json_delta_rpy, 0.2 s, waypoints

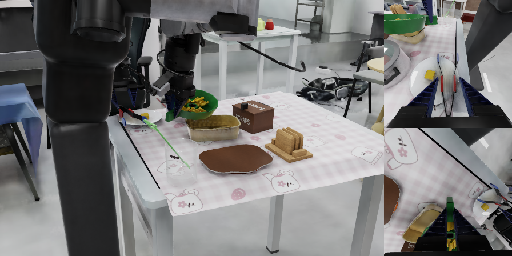R 227 47 89, -11 17 -98, -53 82 20, 15. L 136 282 59, 2 -83 -56, -99 -8 8, 56. Camera -142 -1011 495, 35 86 -37, 93 -38 -1

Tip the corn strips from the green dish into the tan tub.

{"right": {"position": {"x": 2.5, "y": 19.4, "z": 2.0}, "rotation": {"roll": 1.1, "pitch": 1.6, "yaw": -8.0}, "grip": 0.00}, "left": {"grip": 0.55}}
